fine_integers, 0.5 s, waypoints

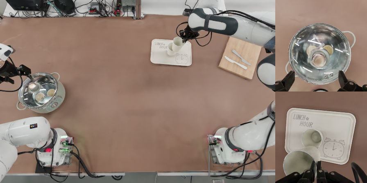R 595 -289 202, -1 16 -99, 8 -98 -16, 3. L 289 633 273, 0 1 -100, 35 -94 -1, 84. Camera -83 8 1068, 36 1 -93, 0 -100 -1
59475,-28909,20192,-29772,-1160,61,318,28923,63322,27270,-30859,-5550,-47,8424

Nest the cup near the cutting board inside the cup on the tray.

64339,-27564,17527,-29778,-1130,149,31,28921,63331,27271,-30855,-5548,-47,8439
